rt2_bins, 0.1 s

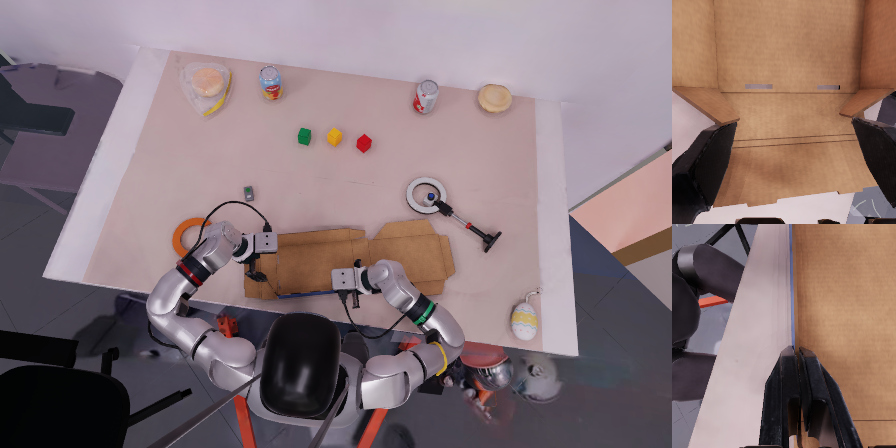R 214 -39 39, -13 63 -76, 98 20 1, 3. L 260 157 50, -8 -43 -90, -96 -21 19, 84. Camera 2 -39 1057, 36 2 -93, 10 -99 2

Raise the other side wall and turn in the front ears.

0 128 128 128 128 128 128 255 132 136 133 128 123 122 0
